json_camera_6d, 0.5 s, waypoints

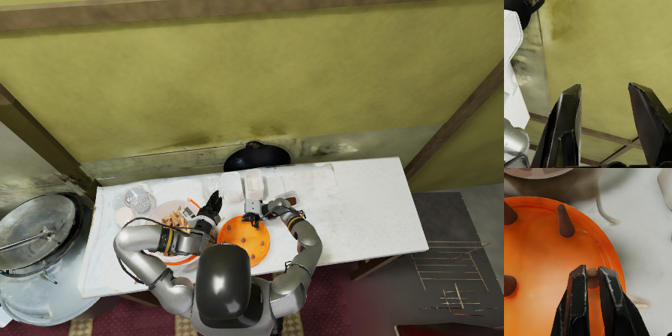R -30 196 1106, -76 35 54, -2 -85 53, 8. L -107 91 906, 31 -73 61, -19 -68 -71, 30. Camera 1114, 0 -52 -86
{"right": {"position": [-0.030, 0.196, 1.106], "rotation": [-0.644, -0.392, -0.657, -0.020, -0.850, 0.527], "gripper": 0.008}, "left": {"position": [-0.107, 0.091, 0.906], "rotation": [-0.931, -0.102, 0.350, -0.192, -0.678, -0.710], "gripper": 0.030}}

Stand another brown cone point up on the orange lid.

{"right": {"position": [-0.024, 0.202, 1.114], "rotation": [-0.655, -0.383, -0.651, -0.030, -0.848, 0.529], "gripper": 0.004}, "left": {"position": [-0.107, 0.091, 0.906], "rotation": [-0.931, -0.103, 0.350, -0.192, -0.677, -0.710], "gripper": 0.031}}
